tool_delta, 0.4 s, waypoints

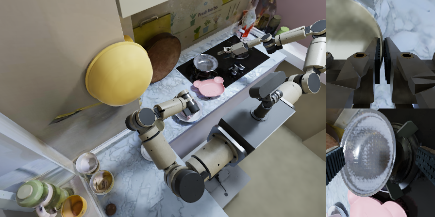R 431 918 1059, -69 68 25, 72 64 24, 75. L -25 984 555, -39 92 6, 36 9 93, 4. Camera 1070, 0 84 54, 100 0 0

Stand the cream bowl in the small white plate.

R500500500500500500501 L492406508516499467496
